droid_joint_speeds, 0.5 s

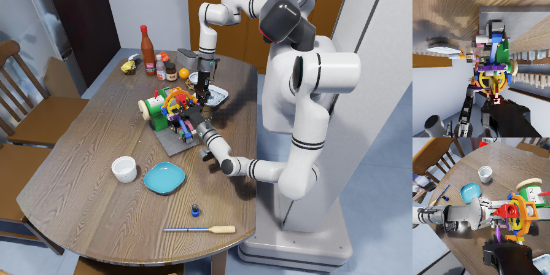R joints 59 88 -116 -104 -109 -95 -146, 305 -70 183, 10 21 -97, 63 -77 -10, 13. L joints 3 -116 125 75 -157 -39 -34, 355 -20 211, 63 -77 9, 77 64 1, 22. Camera 158 725 807, 11 -70 -71, -99 -15 -1

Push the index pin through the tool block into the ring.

[0.00, 0.01, -0.01, 0.00, -0.03, 0.03, -0.02, 1.00, 0.00, 0.00, 0.00, 0.00, 0.00, 0.00, 0.00, 1.00]
